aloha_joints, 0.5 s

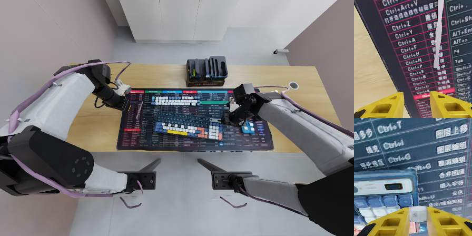R joints 3 101 67 -59 0 13, 293 -232 60, -6 0 -100, -16 -99 0, 16. L joints 10 113 92 -69 0 24, 364 318 100, -1 0 -100, -24 -97 0, 26. Camera 168 42 587, 27 -1 -96, 0 -100 1
[0.176, 1.970, 1.601, -1.211, -0.005, 0.425, 0.27, 0.053, 1.767, 1.166, -1.026, -0.007, 0.219, 0.17]

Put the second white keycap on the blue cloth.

[0.176, 1.970, 1.601, -1.211, -0.005, 0.425, 0.27, -0.213, 1.763, 1.180, -1.006, 0.001, -0.094, 0.00]
